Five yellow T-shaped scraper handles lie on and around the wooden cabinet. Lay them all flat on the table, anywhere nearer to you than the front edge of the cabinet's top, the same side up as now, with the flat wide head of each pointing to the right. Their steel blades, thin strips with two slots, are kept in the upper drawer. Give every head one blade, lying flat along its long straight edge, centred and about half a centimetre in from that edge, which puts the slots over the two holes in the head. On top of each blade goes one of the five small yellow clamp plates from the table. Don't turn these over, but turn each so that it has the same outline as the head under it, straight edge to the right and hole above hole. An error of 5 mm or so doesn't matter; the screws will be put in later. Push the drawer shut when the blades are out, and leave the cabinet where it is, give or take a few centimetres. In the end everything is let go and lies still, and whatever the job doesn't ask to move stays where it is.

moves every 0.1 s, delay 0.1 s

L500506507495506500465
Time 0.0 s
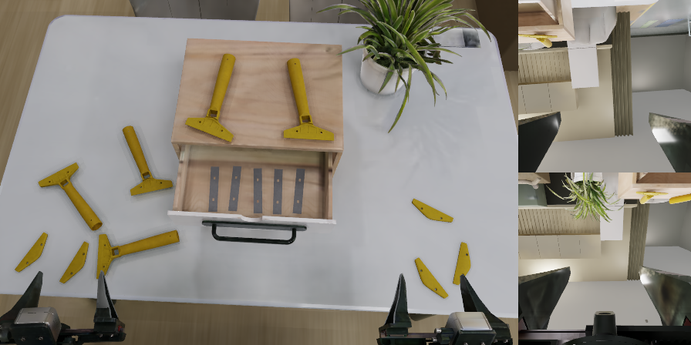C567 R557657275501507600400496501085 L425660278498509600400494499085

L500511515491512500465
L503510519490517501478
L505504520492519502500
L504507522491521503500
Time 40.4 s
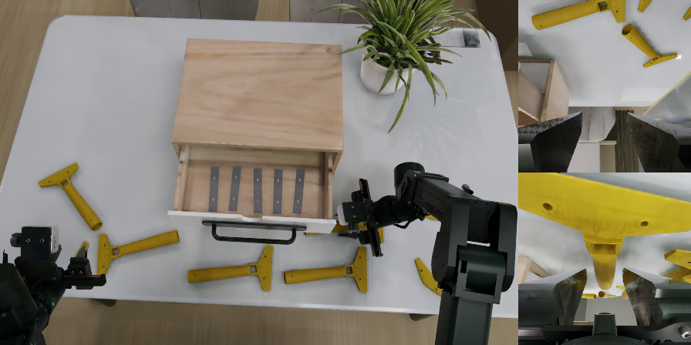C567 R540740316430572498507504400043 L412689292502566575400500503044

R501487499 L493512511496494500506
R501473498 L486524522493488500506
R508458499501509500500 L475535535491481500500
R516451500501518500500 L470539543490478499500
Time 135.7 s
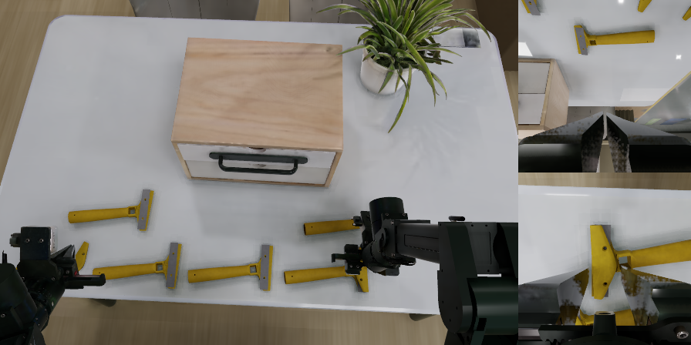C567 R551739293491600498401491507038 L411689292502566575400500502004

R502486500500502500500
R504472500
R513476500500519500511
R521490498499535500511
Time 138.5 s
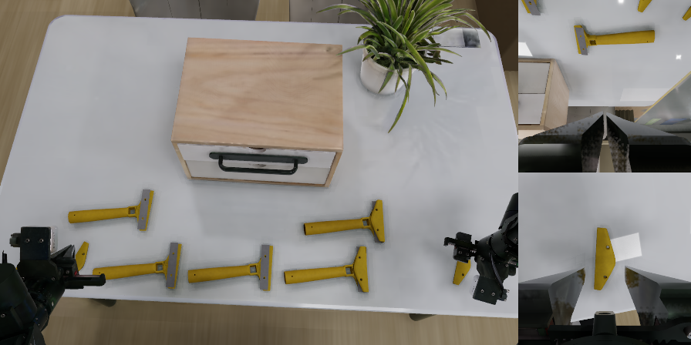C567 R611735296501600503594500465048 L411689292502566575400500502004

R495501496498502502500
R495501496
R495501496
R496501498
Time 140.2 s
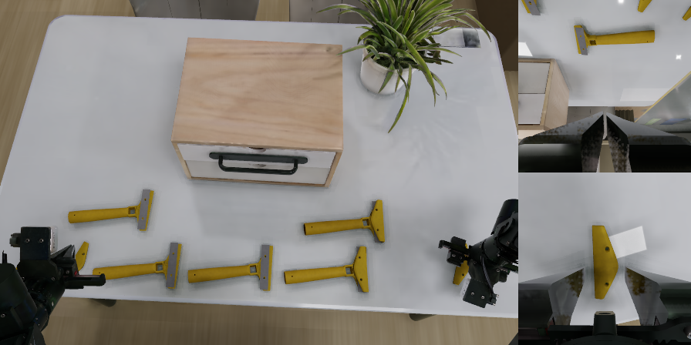C567 R610743294500600500592500461048 L411689292502566575400500502004

R502503502501500500472
R501503500500500500484
R501503498500500500491
R501502499500500500491
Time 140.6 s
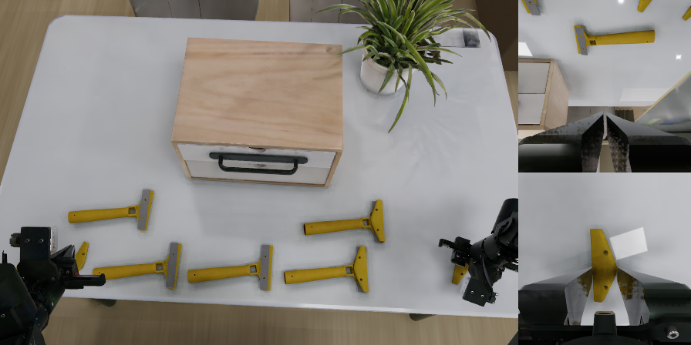C567 R610743295499600501592501461030 L411689292502566575400500502004

R501502499500500500492
R500497499
R501492499
R500487498
R501482500
R501486501
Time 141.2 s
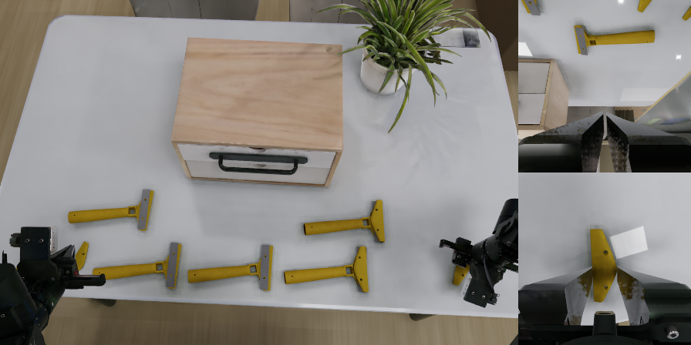C567 R610741294499600501592501460030 L411689292502566575400500502004

R501493500
R500497500
R500497500
R501496500
R501497500
R501497501
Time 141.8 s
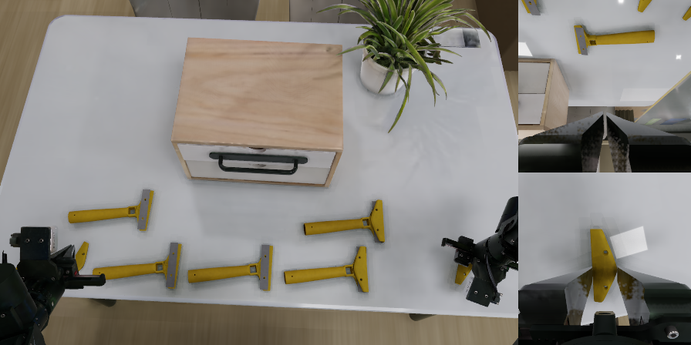C567 R610739294499600501592501460030 L411689292502566575400500502004

R501498501
hold
hold
hold
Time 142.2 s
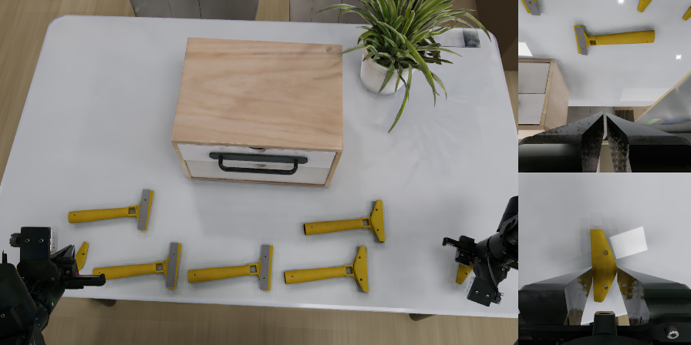C567 R611739294499600501592501460030 L411689292502566575400500502004

hold
R492491500500493499490
R484481500500486499490
R467484501500470499490
R453493500500458498490
R447500499500451498490
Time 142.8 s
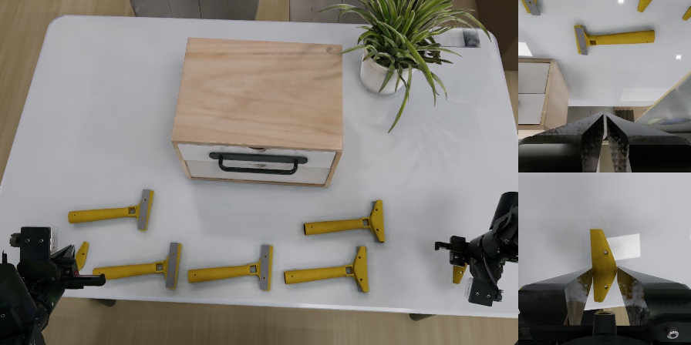C567 R602733294499600501599501484030 L411689292502566575400500502004

R448499502501450497490
R451498503502450497490
R451498502502450497490
R451498501502450497490
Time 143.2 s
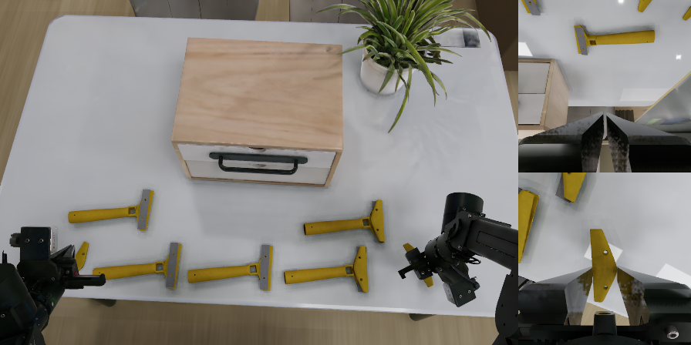C567 R581733294498600501589501546029 L411689292502566575400500502004

R451497502502450497490
R450497502503450497490
R450498502503450497490
R450498502503451497490
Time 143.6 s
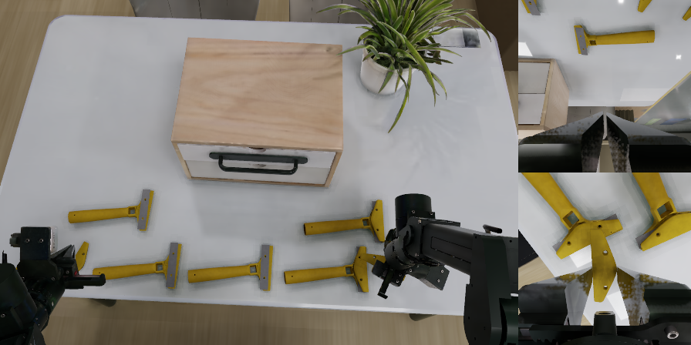C567 R560731294497600502544499590029 L411689292502566575400500502004

R451497502503451498490
R451497502503450498490
R450497502503450498490
R448498501503450499490
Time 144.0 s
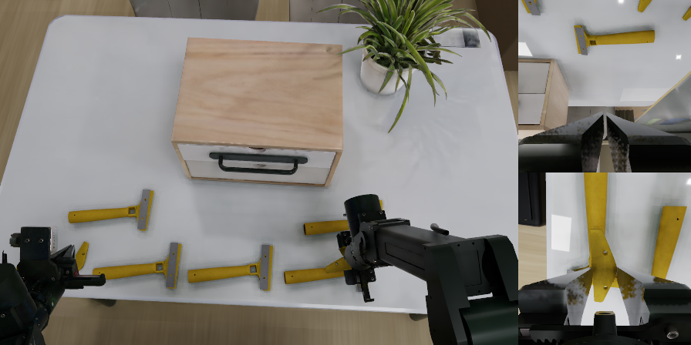C567 R540730295495600503483496598029 L411689292502566575400500502004

R449499499502450499490
R449499499501450500490
R448499500501451500490
R451499499501453500490
